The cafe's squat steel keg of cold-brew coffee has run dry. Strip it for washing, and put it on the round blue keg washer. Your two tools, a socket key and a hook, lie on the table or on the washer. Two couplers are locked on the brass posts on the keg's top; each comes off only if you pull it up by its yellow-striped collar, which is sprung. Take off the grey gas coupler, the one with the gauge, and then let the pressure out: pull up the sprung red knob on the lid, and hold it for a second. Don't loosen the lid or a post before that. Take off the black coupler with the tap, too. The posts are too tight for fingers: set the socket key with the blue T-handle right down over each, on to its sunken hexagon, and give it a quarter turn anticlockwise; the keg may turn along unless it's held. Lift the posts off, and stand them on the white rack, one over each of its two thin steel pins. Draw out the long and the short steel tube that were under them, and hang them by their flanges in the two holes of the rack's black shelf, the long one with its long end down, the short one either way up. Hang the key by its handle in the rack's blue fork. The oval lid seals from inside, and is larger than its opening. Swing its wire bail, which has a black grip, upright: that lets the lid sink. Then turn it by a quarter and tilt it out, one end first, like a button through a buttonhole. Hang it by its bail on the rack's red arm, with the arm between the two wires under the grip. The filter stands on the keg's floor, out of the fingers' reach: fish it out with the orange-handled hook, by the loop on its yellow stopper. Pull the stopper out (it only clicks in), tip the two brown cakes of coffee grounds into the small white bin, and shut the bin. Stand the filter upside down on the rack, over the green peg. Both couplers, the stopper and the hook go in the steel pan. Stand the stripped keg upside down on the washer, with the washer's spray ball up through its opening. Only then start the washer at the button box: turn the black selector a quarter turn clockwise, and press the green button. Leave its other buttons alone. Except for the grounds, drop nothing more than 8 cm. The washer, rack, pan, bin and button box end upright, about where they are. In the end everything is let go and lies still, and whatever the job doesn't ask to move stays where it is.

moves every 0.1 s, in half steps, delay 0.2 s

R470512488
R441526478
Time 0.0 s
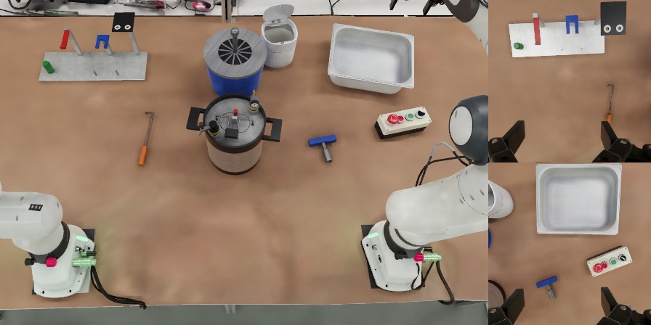C565 R612696458497600502599504487087e619645338 L358696460505600497600495499088e356647346

R405540465
R396546460500502500500
R389550456500504500491
R388550458500502500491
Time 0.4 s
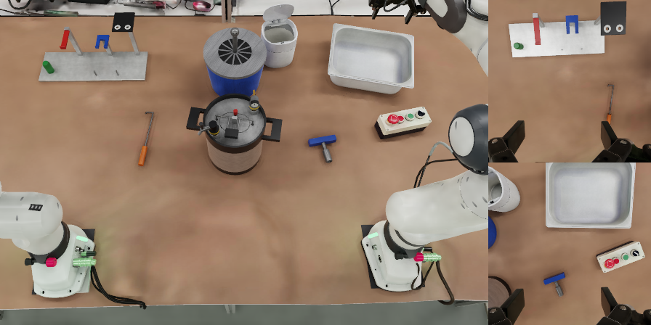C565 R594703452497600501599503487087e617644335 L358696460505600497600495499088e356647346

R389550456500502500473
R388548458500502500481
R390550459500502500470
R388548458500502500480
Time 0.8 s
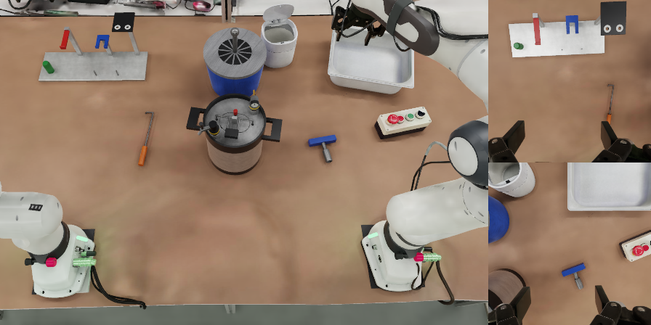C565 R570714443497600500599503486065e615644331 L358696460505600497600495499088e356647346

R389550461500502500490
R386550462
R389550461501502498500
R389550461
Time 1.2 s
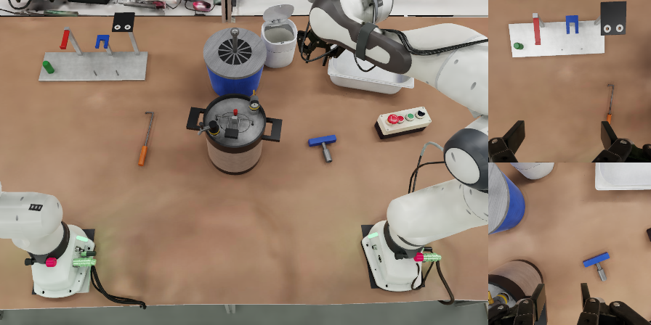C565 R546724433497600500599503485045e611645333 L358696460505600497600495499088e356647346

R391546465499502497500
R395544467
R412536474
R424532476
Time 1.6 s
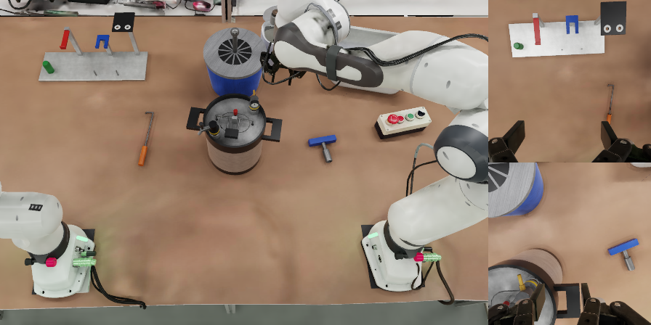C565 R520736424499600499599501484045e606647340 L358696460505600497600495499088e356647346

R447522484
R456518489501502498500
R479508497
R493500501
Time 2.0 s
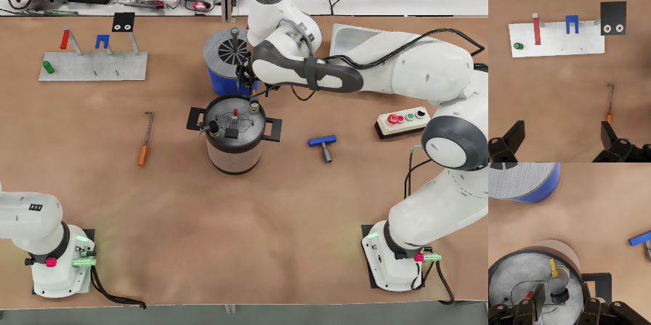C565 R510740420499600499599501483045e602648345 L358696460505600497600495499088e356647346

R503496502
R503498499
hold
hold
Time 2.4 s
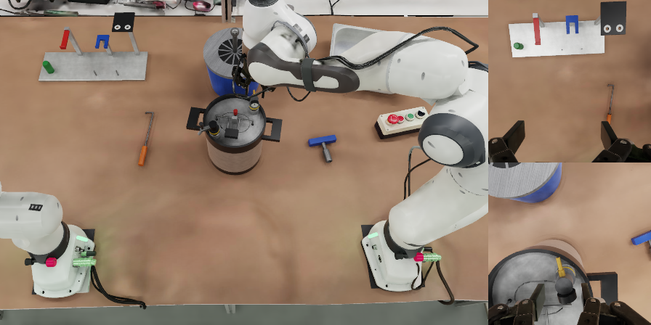C565 R509740420500600500599500483045e601649347 L358696460505600497600495499088e356647346

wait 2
R500520500
R500540500500498500500
R497554501
R496554503
R498542503
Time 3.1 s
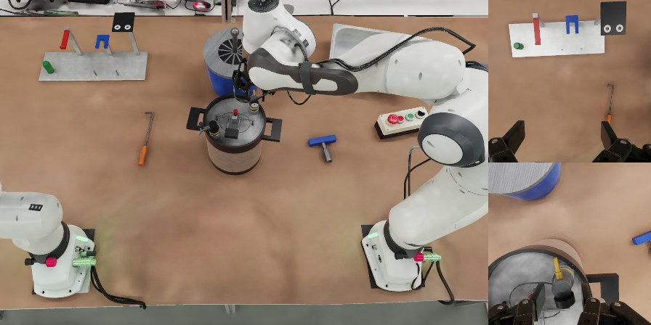C565 R509747419500600499599500484045e601649348 L358696460505600497600495499088e356647346

R498536503
R498520503
R496508503
R496498503502500501460
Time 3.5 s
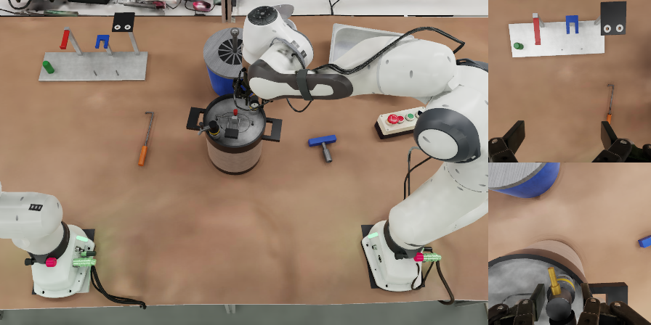C565 R509754419500600499599500484045e600650350 L358696460505600497600495499088e356647346

R499498502502500501460
R499500502500500500460
R500502500500500500466
R499502502500500500468
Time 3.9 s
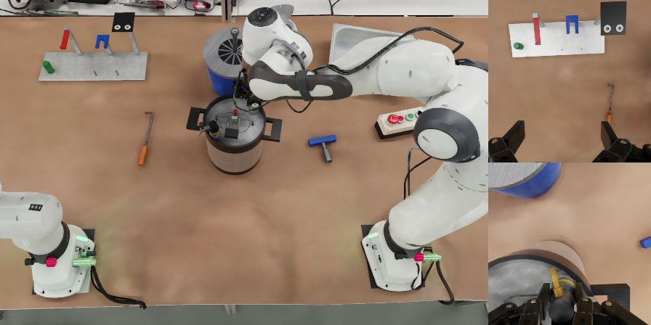C565 R509754420499600500599501484032e600650350 L358696460505600497600495499088e356647346

R499502502500500500468
R500502500500500500468
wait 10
R500496500
R500490500
R500486500
R500480500
R500478500
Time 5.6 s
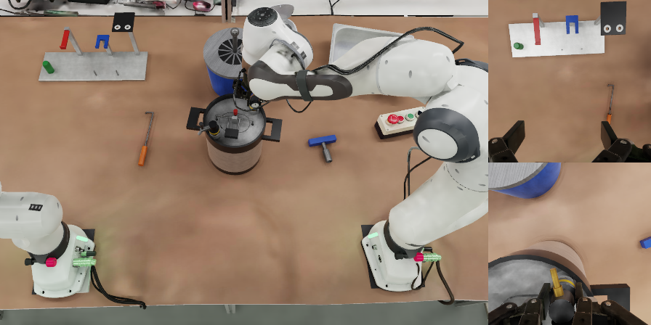C565 R509754420499600500599501484032e600650350 L358696460505600497600495499088e356647346

R501476498
R499470497
R499464497
R499460497
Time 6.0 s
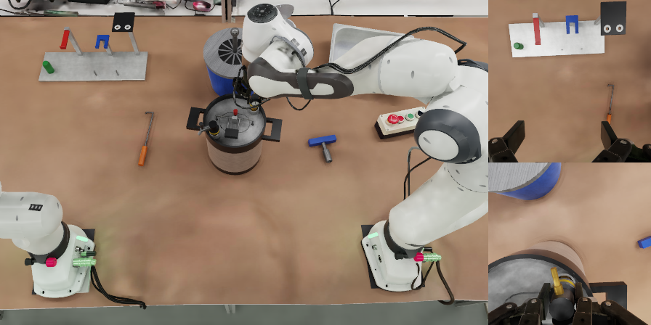C565 R509750420500600500599500484032e600650349 L358696460505600497600495499088e356647346

R499462497
R501476498
R501488498
R499496497
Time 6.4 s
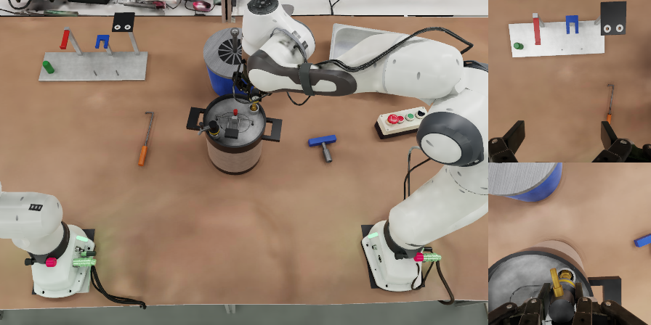C565 R509744420500600500599500484032e601649348 L358696460505600497600495499088e356647346

R497494496
R497494498
R498494499
hold
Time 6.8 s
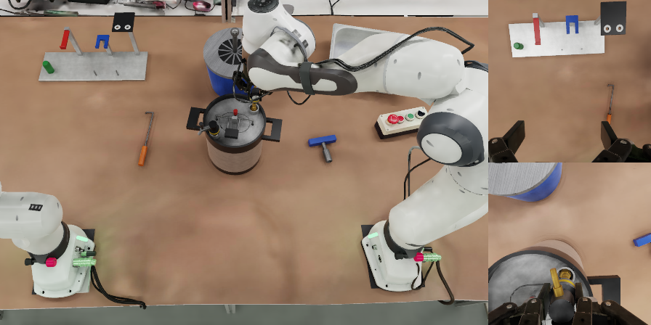C565 R509744420499600500599501484032e601649347 L358696460505600497600495499088e356647345

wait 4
R503468502 L532510488
R508436507 L566522477500502500500
R546458537 L602534465501504503500
R578508566 L612538459501504503500
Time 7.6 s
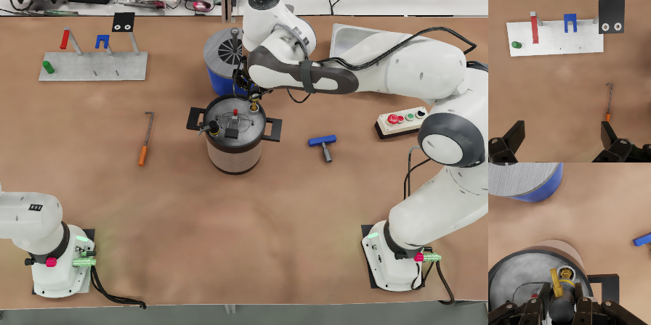C565 R510737421499600500599501484032e602649347 L365698458506600496600494498088e357646343

R597548589 L617542458501506503500
R591542587 L616542460
R590536580 L616542460502504501480
R595540585 L617540458502504501480
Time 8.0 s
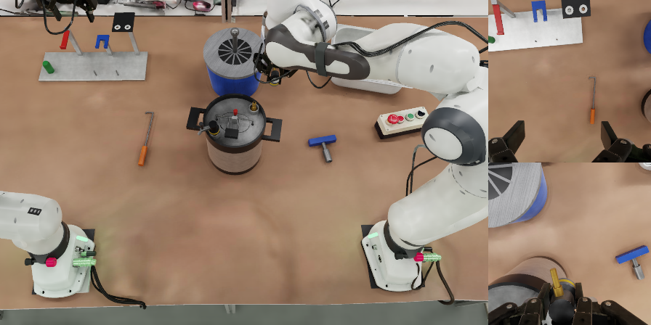C565 R528741436500600500599500484032e605649349 L390706449504600496600496494088e361645336

R594544589 L618540456502504501463
R593540588 L617540458502504501473
R591538587500502500490 L618540461502504501469
R593538588 L620540462502506501479
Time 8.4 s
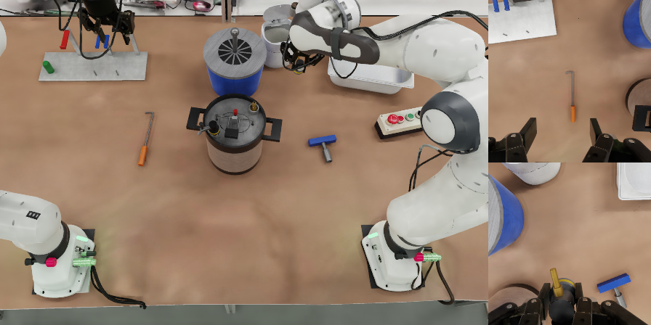C565 R549750454499600500599501484032e608651355 L415715440502600496599497490055e364644334

R594540589 L619542463502506501489
R593540588 L617542462502504501500
R593540588 L617540462501504503500
R593538588 L619538463503504504500
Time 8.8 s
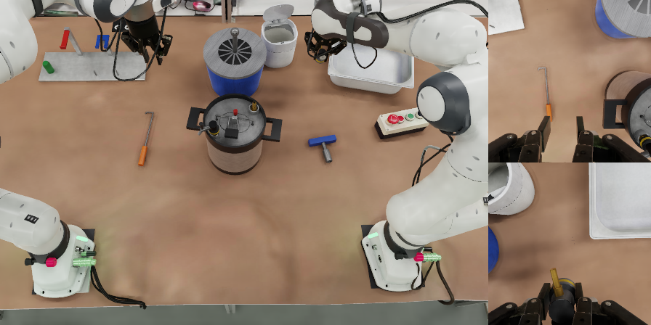C565 R570758472499600499598501483032e612656366 L441724431502600497599498485034e369646337

R594538589 L621538464503504502500
R593538588 L619538463502506501500
R593540588 L615538463502506501500
R594540589 L614536468
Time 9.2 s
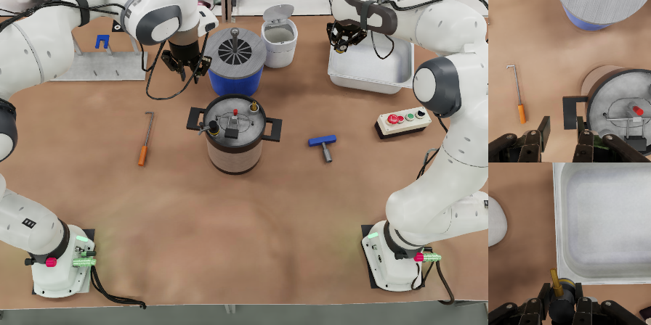C565 R591766491499600500598501483032e616665379 L467732422500600498598499481035e377650345

R594538589 L599530471502504501500
R594538589 L584524476
R579554576 L559516485502502501500
R565570564 L546512487
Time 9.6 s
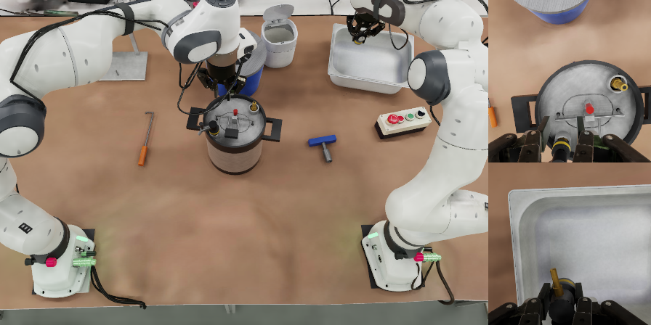C565 R611775509499600500598501483032e621679392 L488740415500600499597500478035e387655352

R534588537 L524506495
R514596519 L506500501
R501594507 L495498504
R502590505
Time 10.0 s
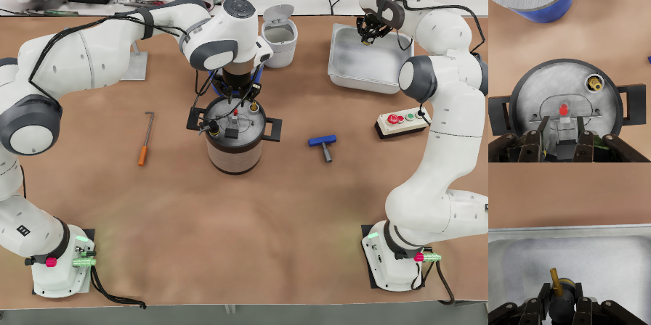C565 R620792517498600499598502483032e624696401 L494742413500600499597500477035e391659354

R503570504
R503552504
R501522503
R501506503
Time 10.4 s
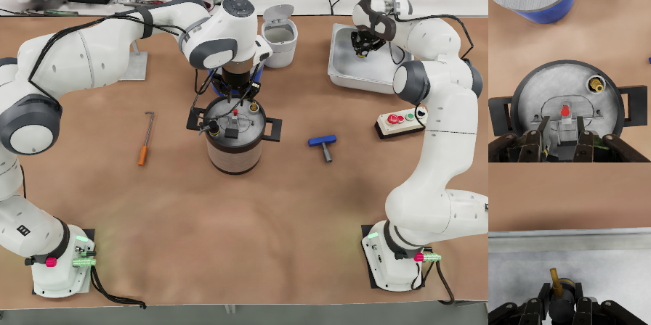C565 R620808517498600499598501483032e624702404 L494741413500600499597500477035e391659354

R501500503501502498518
R500502500501502498518
R500502500501500498518
R500502500501500498511
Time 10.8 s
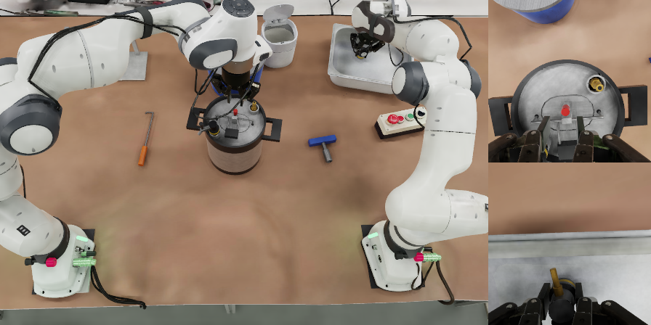C565 R620808517498600499598501482038e624703404 L494741413500600499597500477035e391658354

hold
hold
hold
hold
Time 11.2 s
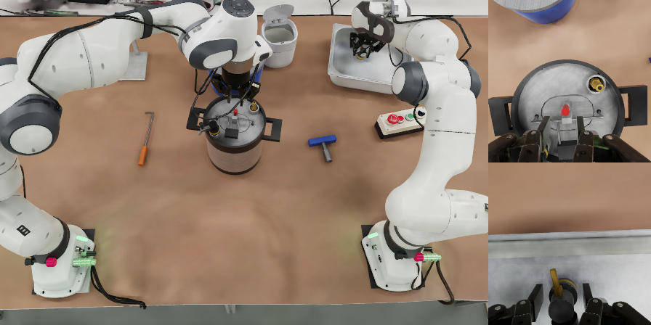C565 R620808517499600500598501482049e624703404 L493742413499600499597500477035e391659355

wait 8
L500520500
L501540498500504500500
L502552501
L503550502
L501540503
L502536501
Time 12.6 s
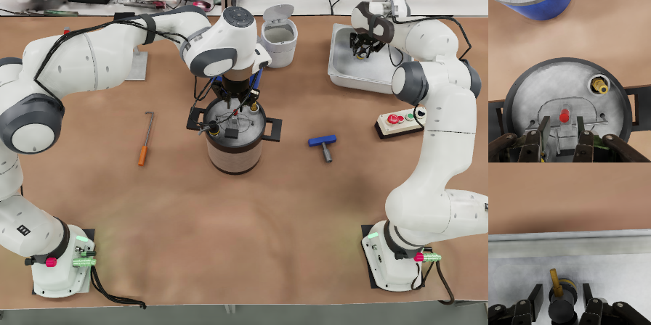C565 R620808517499600500598501482049e624703404 L493751413499600499597500475035e392659355

L503520504
L503506504
L501496503500498500466
L502498501500498500466
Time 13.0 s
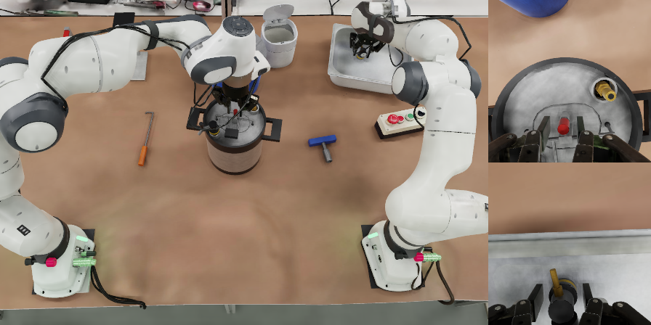C565 R620808517499600500598501482049e624703404 L493755413500600499597500476033e392660356

L502500501500500500469
L502500501500500500479
L502500501500500500487
L502500501500500500487
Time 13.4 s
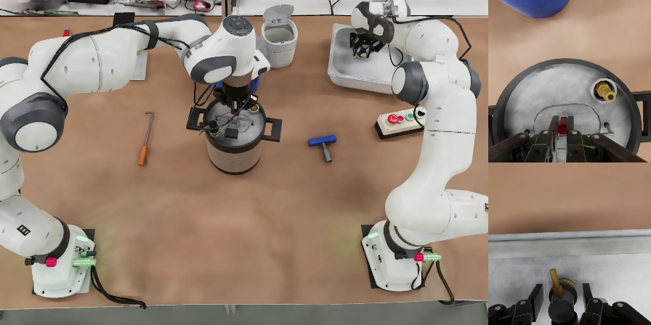C565 R620808517499600500598501482049e624703404 L493755413500600499597500476013e392660356

L500500500500500500487
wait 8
L500496500
L500494500
L500490500
L500488500
L500490500
L500494500
L500496500
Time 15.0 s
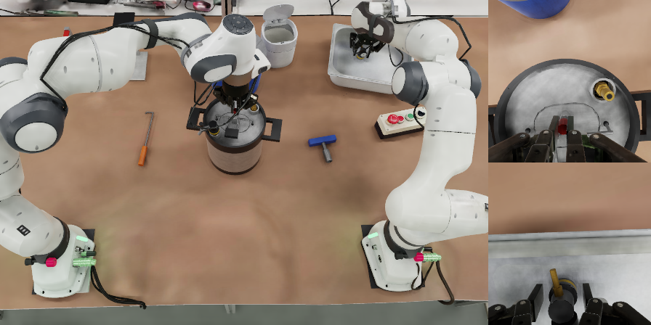C565 R620808517499600500598501482049e624703404 L493754413500600499597500476013e392660356

L500496500
L500496500
hold
hold
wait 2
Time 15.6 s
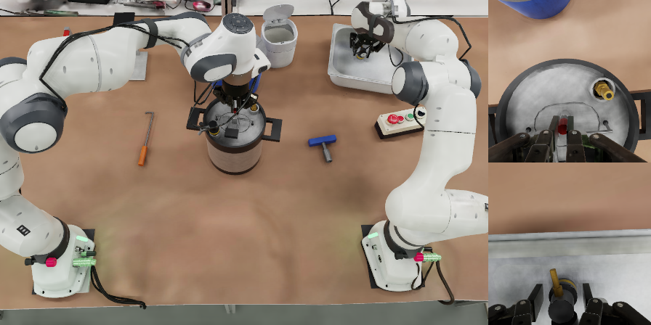C565 R620808517499600500598501482049e624702403 L493753413500600499597500476013e392660356

hold
R500464500
R500430500
R497386494
R493374492
R469380474499488502500
R447392455497478501500
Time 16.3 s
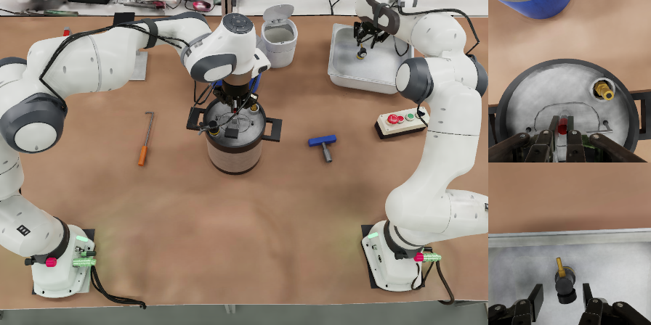C565 R620787518500600501598500482049e623692400 L493753413500600499597500476013e392660356

R427410434498474499500 L500502500
R423418429498470499500 L500506500
R422424427500468500500 L500510500
R423424429500470500500 L502512501
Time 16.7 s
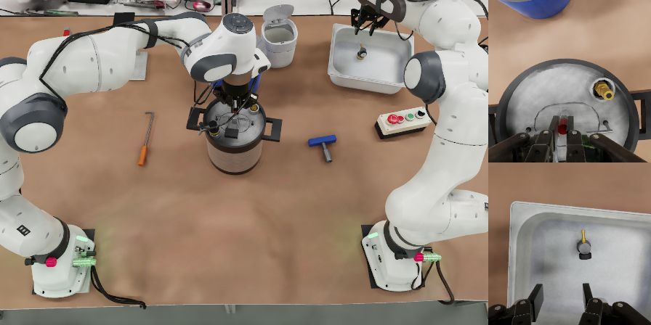C565 R604764504500600499600500504049e620674388 L493753413499600499597500476013e392660356

R420428426500470500500 L502510501500500500521
R415434423500468500500 L502506501500500500521
R410446420500466500500 L502472501500500500521
R409454417498464499500 L500440500500500500512
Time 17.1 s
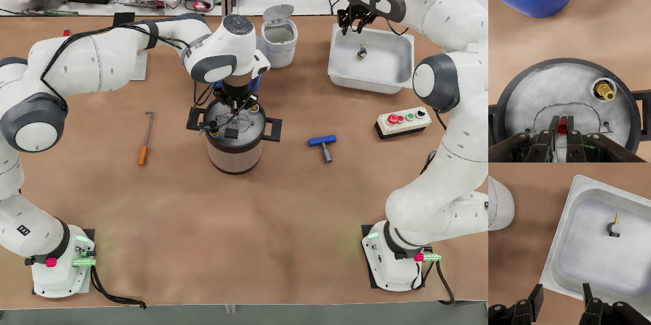C565 R588750491500600500597500525049e616662377 L493754413500600499597500476022e392659355

R404470414498462499500 L497414498
R402478413500462500500 L492414498
R400488412499462502500 L454440500
R399490414499462502500 L416458499
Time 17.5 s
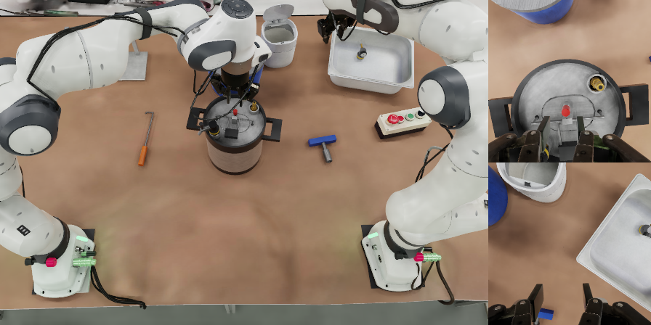C565 R568743473502600500586499551049e612654365 L493737413500600500597500476035e388656352

R401494415499462502500 L377480498
R401496415500462500500 L368488498
R402498413500462500500 L368496498
R398500416499462502500 L370494499
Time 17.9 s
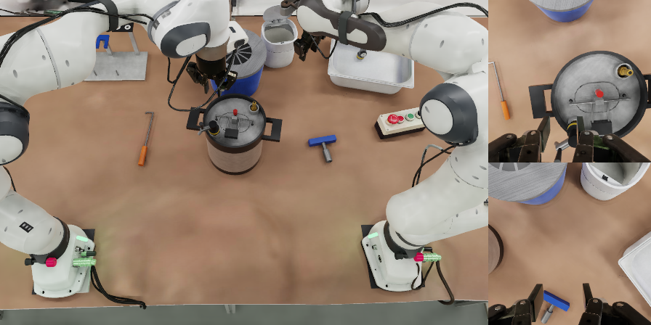C565 R546741455502600500567499574049e608651356 L470729413499600499597501476035e378649341

R398502416499464502500 L373492498
R400502417499464502500 L373492498
R399502414499462502500 L388494499
R400500417500462500500 L402496498
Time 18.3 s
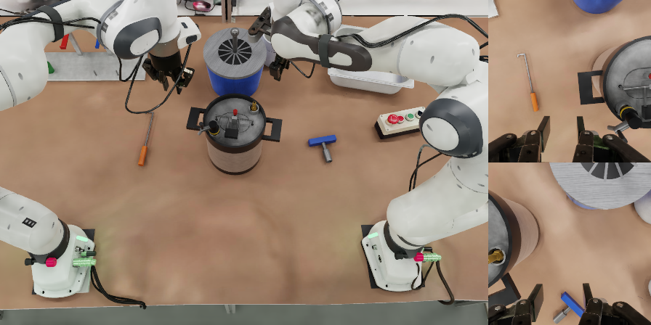C565 R524741436501600500544500590049e604650351 L443725413499600499597501476035e366644324

R399500418500462500500 L430500498
R396498419499464502500 L445502499
R402496420497464501500 L472504501
R404494421498464499500 L490506501
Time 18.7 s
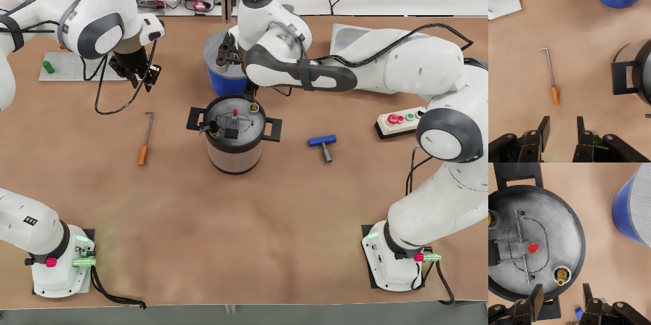C565 R502741417500600501516499599049e599651350 L426724412500600499597500476035e361643314

R415496432498470499500 L502506501
R426496445497474501500 L502506501
R448496462497480501500 L502506501
R458496469498486499500 L502506501
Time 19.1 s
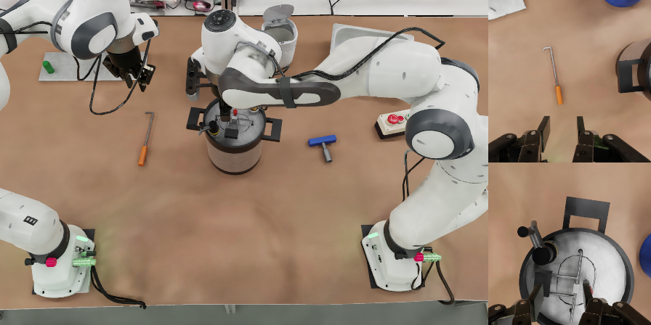C565 R484741402500600500492500600049e593654353 L425724412500600499597500476035e360643312

R478496486500492500500
R492498498
R502498505
hold
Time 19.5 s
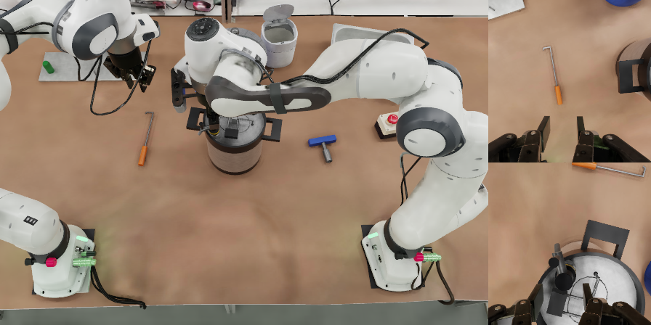C565 R479741398500600500486500599049e589656355 L425724412500600499597500476035e360643313

R497498496
hold
hold
hold
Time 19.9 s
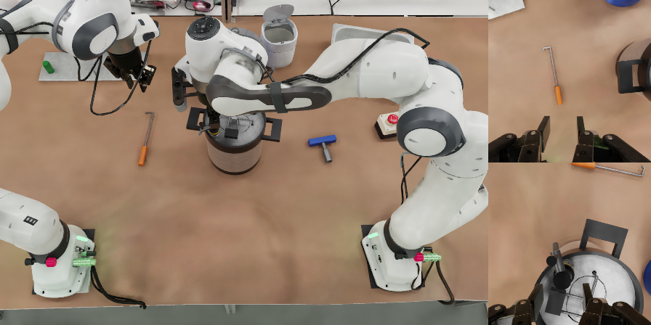C565 R479741398500600499486501599049e589656356 L425724412500600499597500476035e360643313

R497518498
R494540499498498499500
R494556499
R496554503
R499542502
R497536501
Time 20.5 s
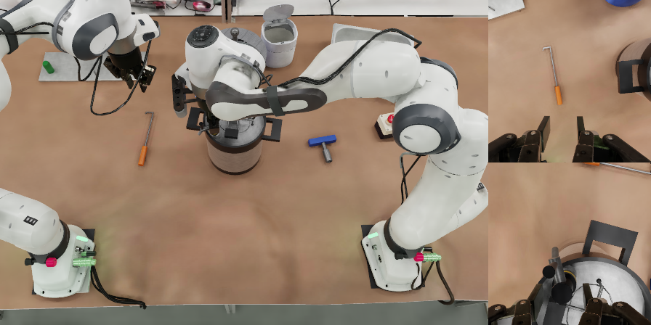C565 R478751397500600498485502599049e588658358 L425724412500600499597500476035e360643313

R496522503
R499508502
R502498501503500499460
R500498500503500499460
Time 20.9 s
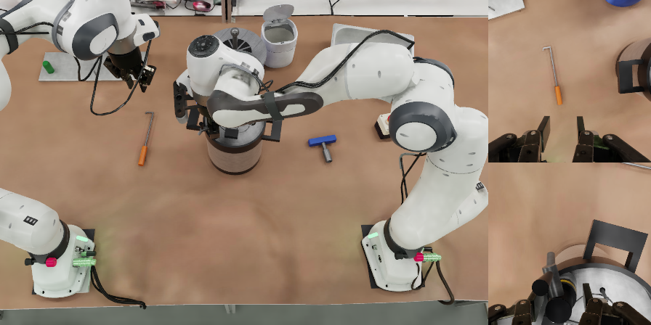C565 R478754397500600498485502599048e587659358 L425724412500600499597500476035e360643313

R500502500501500498460
R501502503500500500463
R501502503500500500468
R502502501500500500468
